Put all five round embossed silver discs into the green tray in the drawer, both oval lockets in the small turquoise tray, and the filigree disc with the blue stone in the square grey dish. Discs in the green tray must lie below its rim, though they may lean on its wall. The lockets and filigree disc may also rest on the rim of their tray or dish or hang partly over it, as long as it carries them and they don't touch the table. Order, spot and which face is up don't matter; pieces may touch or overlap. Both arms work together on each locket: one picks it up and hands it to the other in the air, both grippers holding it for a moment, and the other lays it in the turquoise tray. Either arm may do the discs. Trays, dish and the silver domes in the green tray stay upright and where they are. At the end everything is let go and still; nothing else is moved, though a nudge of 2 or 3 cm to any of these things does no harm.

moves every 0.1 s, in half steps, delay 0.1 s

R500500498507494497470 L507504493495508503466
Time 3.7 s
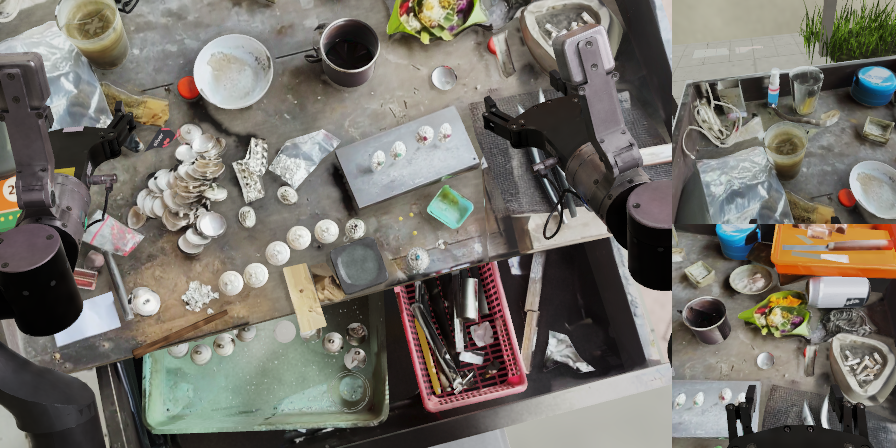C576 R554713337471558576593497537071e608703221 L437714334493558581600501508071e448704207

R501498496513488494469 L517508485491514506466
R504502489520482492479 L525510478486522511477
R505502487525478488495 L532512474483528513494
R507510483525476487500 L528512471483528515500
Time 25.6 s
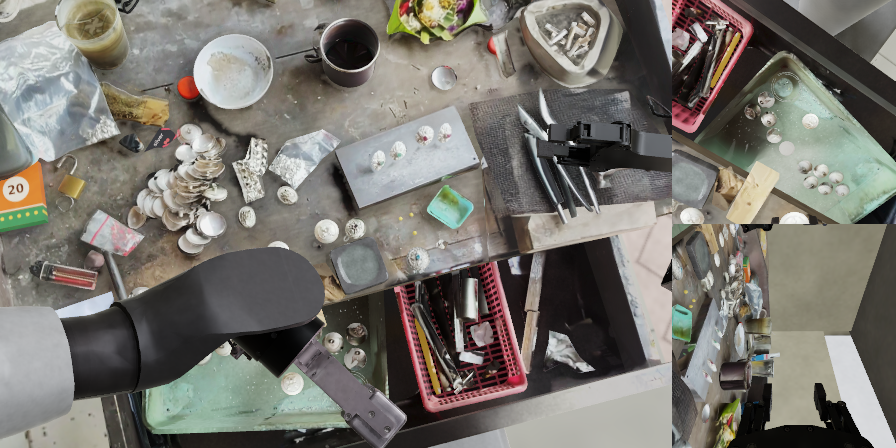C576 R559708321401500511500400500041e635679243 L486735277495599511429504430029e427626250

L489500461501536504490e483494484
L489504463502538502490e481502484
L491510462500536502490
L490512468501536504490
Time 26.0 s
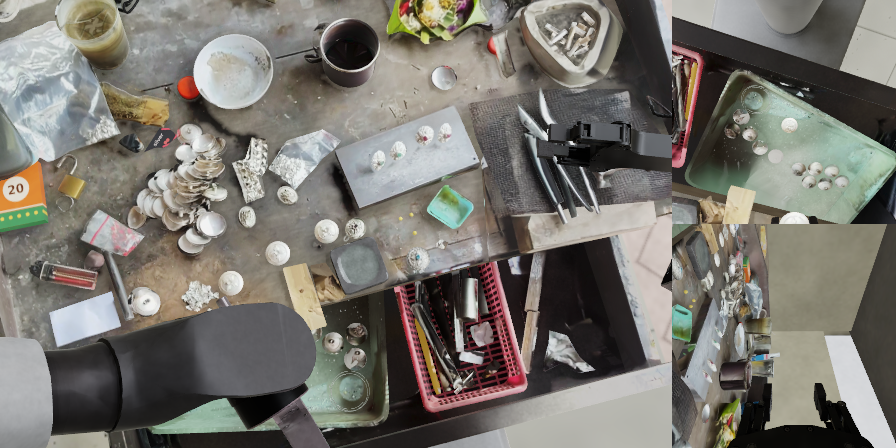C576 R559708321401500511500400500041e635679243 L484736270496599514413503452029e425624248

L493514472501538504490
L493538472500524502490e488536498
L493560472500510502490e484566499
L496562469496504501490
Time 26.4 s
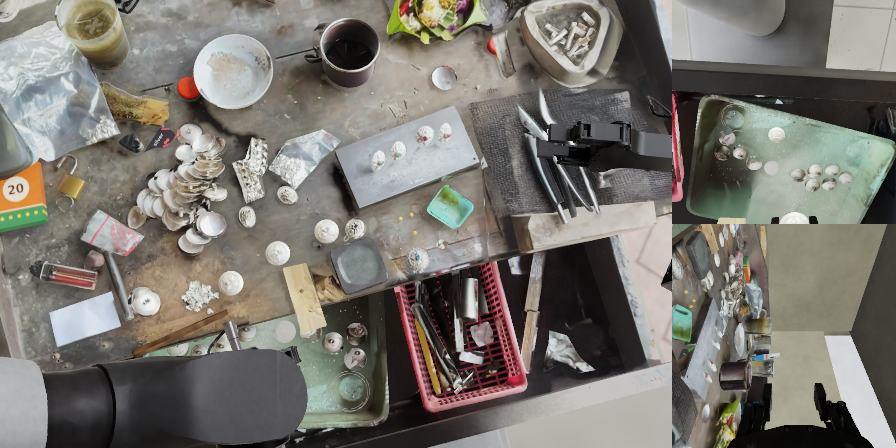C576 R559708321401500511500400500041e635679243 L483743266496599517405502469029e424628248

L498562481
L499570496e498568500
L499578496e495580495
L500552490
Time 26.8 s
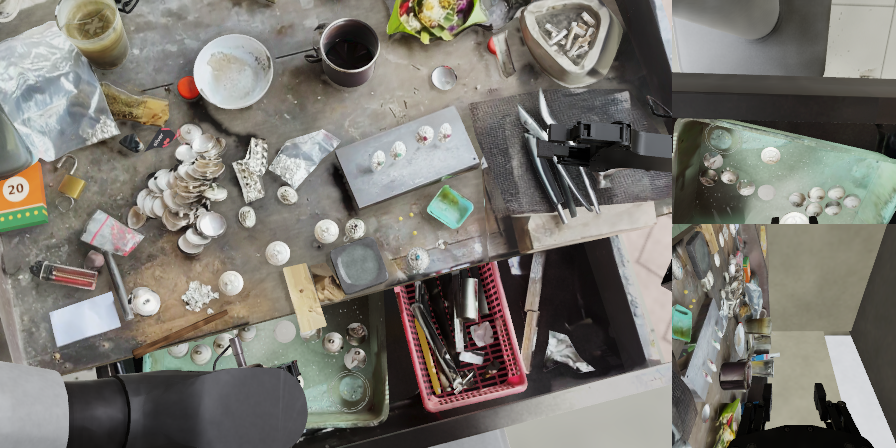C576 R559708321401500511500400500041e635679243 L482756265496599516405501470029e424639249

L502550492
L502558500
L499562494e499562485
L499550496e494560478
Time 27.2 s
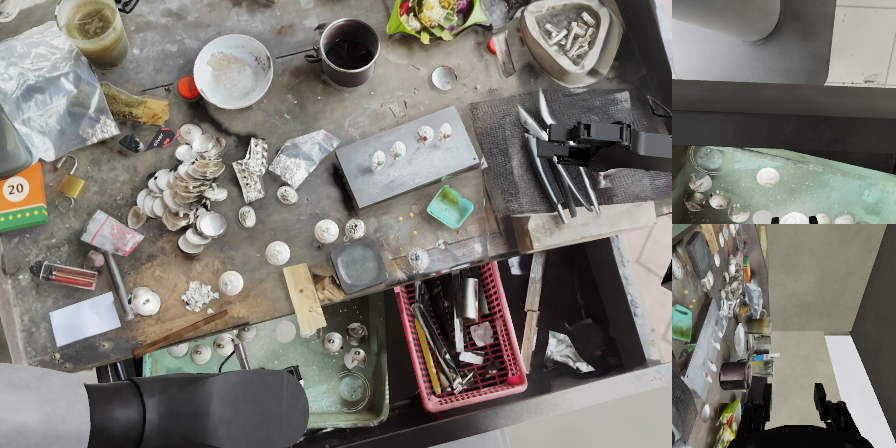C576 R559708321401500511500400500041e635679243 L483766265496599516404501471029e425649248

L502532492
L501524496
L502526498
L502526498e497530485
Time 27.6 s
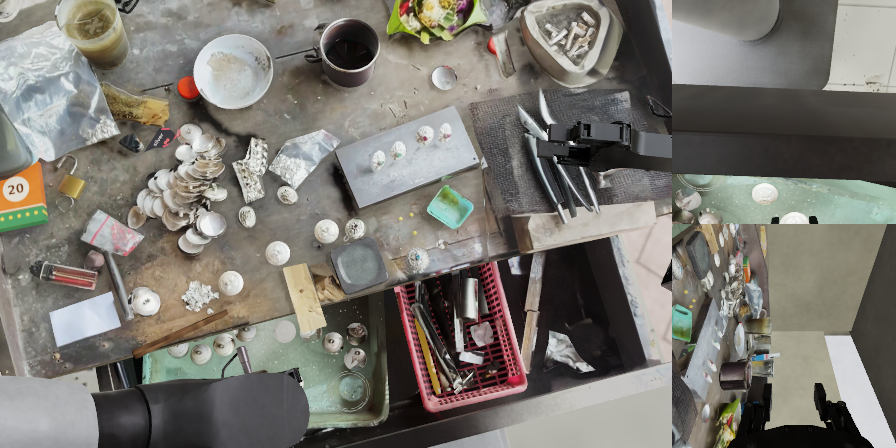C576 R559708321401500511500400500041e635679243 L483772264496599515405501469029e424656246

L500522498e493530482
L499520496
L500516498
L502516498
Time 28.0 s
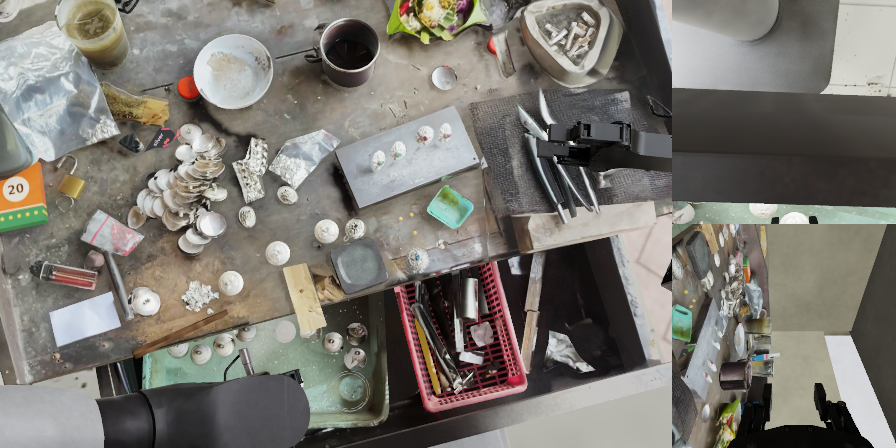C576 R559708321401500511500400500041e635679243 L482776264496599515405500469029e424660244

L502516498e500520490
L502512498e496518487
L499508496
hold
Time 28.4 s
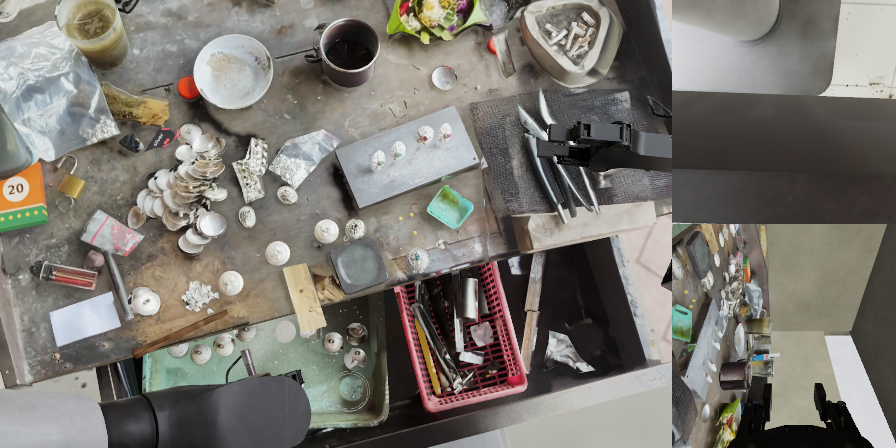C576 R559708321401500511500400500041e635679243 L483778264496599515405501469029e424662243

hold
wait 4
L500498500500500498514
L500496500500500498509
L502470500500500500506
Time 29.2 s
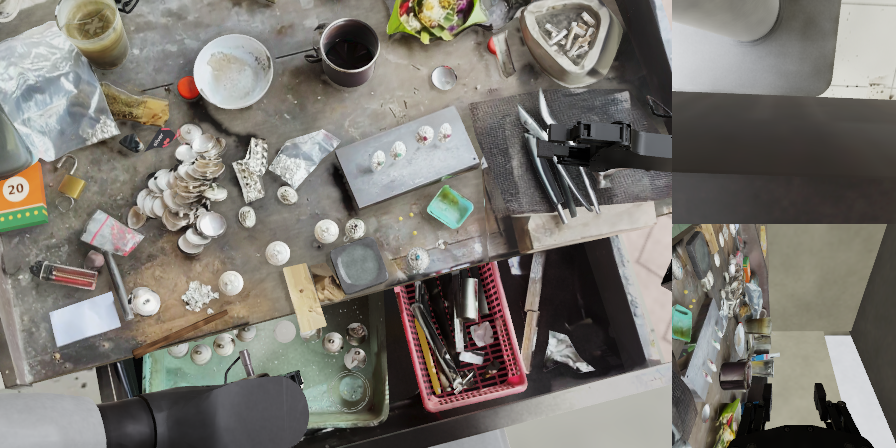C576 R559708321401500511500400500041e635679243 L482778264496599515405501469037e423661242

L502446500
L503414505
L501392504
L503380507
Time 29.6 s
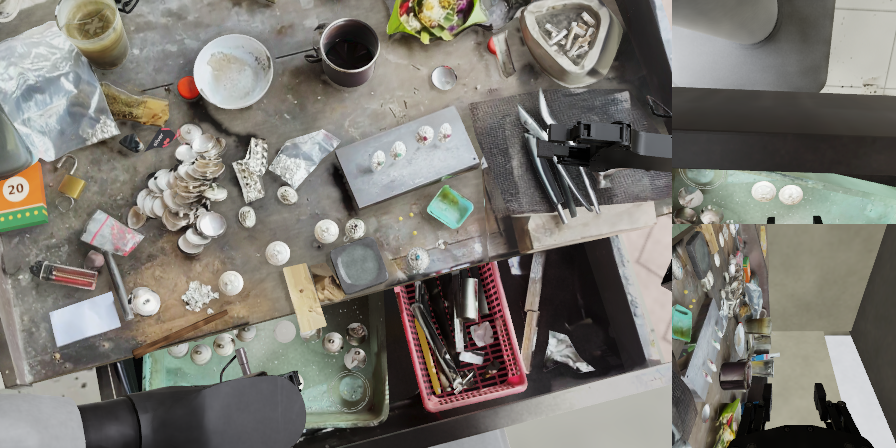C576 R559708321401500511500400500041e635679243 L482762263496599514405500469037e419654241

L503380507
L506388522502502498500
L507396536502506498500
L507430550500520500500
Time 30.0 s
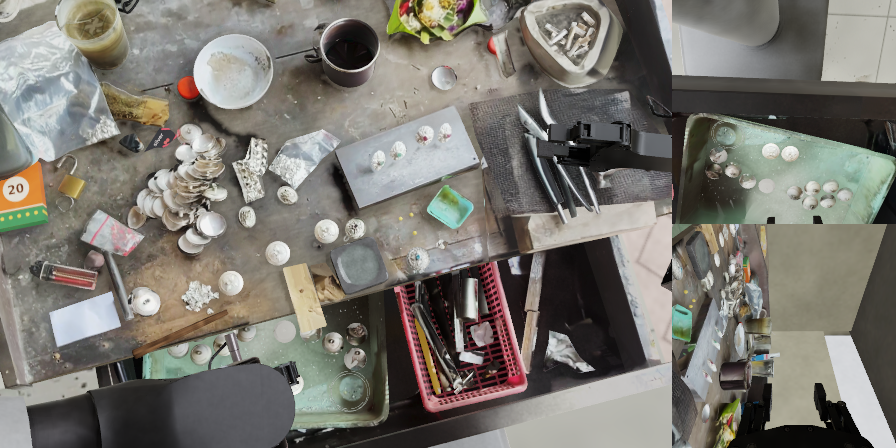C576 R559708321401500511500400500041e635679243 L483740266496599513404500471037e416643240

L509462561498534502500e519444526
L509484569498536502500e532450537
L505494578497534504500
L502500551498520502500
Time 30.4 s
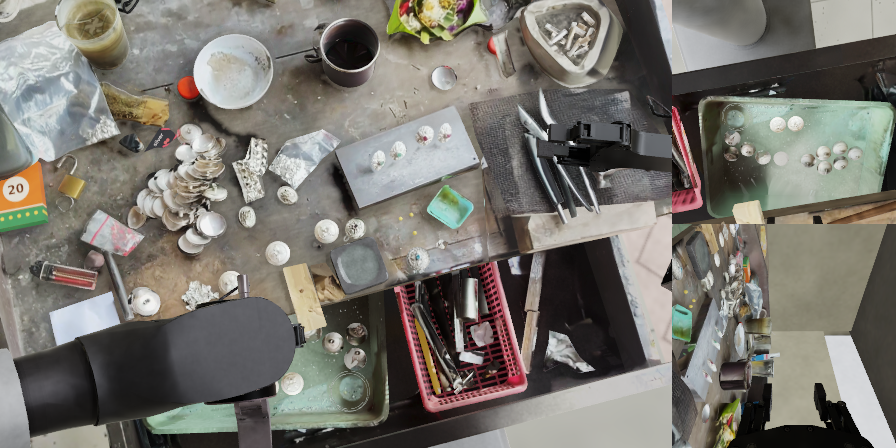C576 R559708321401500511500400500041e635679243 L485736278499599511400499496037e419635244

L506498552498522502500
L511500561496532501500
L508498553500520502500
L506500552498520502500
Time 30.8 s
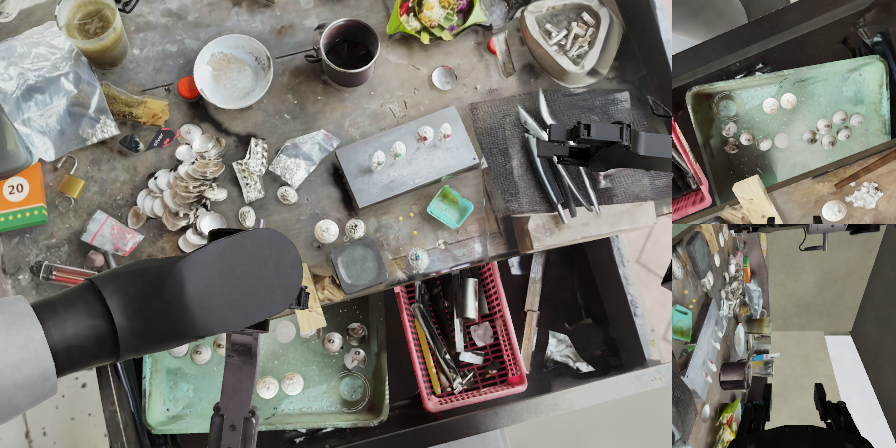C576 R559708321401500511500400500041e635679243 L486736288499600509401498512037e425633249

L510500563494532501500
L506500552498522502500
L509502551498520502500
L511502557494530501500
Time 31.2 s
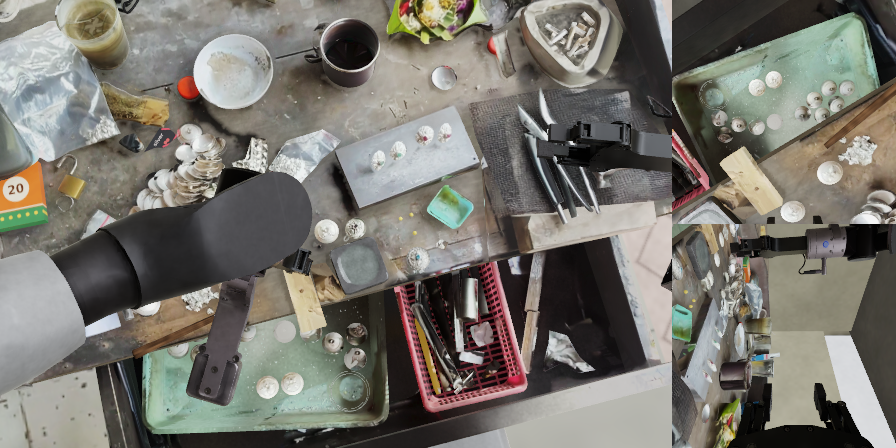C576 R559708321401500511500400500041e635679243 L487736299500600505405498532037e431634254

L511500549498520500500
L508502540498516500500
L509502538496520501500
L511500539496518499500e539496520
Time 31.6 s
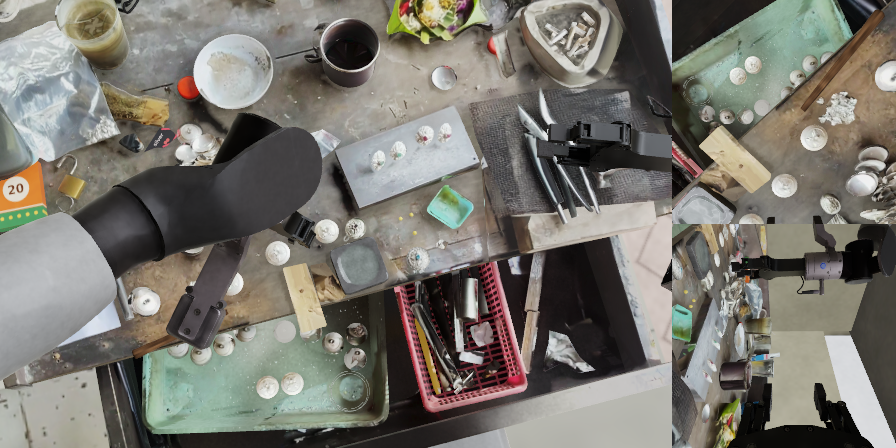C576 R559708321401500511500400500041e635679243 L488736309500600503412498547037e437635258

L510502531498514500500e537488517
L500500520500508502500
L501498516500508502500
L501500516498508502500e526484511
